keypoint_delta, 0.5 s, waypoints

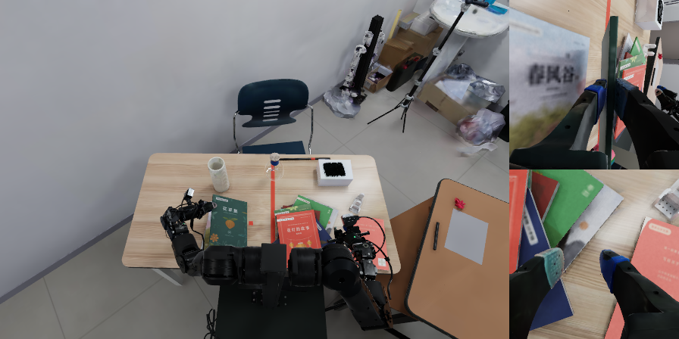R 326 1105 401, -14 71 69, 98 0 20, 31. L -195 1078 494, 76 47 45, 52 -86 2, 6. Camera 1218, -2 85 53, 100 2 0

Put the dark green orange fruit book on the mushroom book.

R500500500504500501495500499 L492493506490518501493507502
